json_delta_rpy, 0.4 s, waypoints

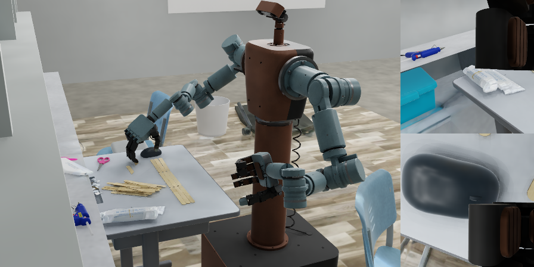R 497 -257 44, -44 -27 -85, -89 21 40, 86, tips -76 -61 117, -98 -160 117, -75 -173 114, -14 -82 63, 5 -92 53. L 358 419 150, 94 -1 -33, -1 -100 0, 147, tips -81 47 121, -118 210 87, -92 222 82, -12 82 61, 8 92 53. Camera 938 1682 849, -32 -88 -34, -94 34 0

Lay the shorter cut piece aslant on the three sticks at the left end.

{"right": {"position": {"x": 1.8, "y": -12.4, "z": -0.1}, "rotation": {"roll": 0.5, "pitch": 0.3, "yaw": -3.4}, "index": {"index_x": 0.5, "index_y": 0.9, "index_z": 0.2}, "ring": {"ring_x": 0.0, "ring_y": 0.1, "ring_z": -0.2}, "little": {"little_x": 0.0, "little_y": 0.0, "little_z": 0.1}}, "left": {"position": {"x": 0.0, "y": -0.1, "z": -0.1}, "middle": {"middle_x": 0.1, "middle_y": -0.1, "middle_z": 0.1}, "ring": {"ring_x": 0.0, "ring_y": 0.0, "ring_z": -0.1}}}
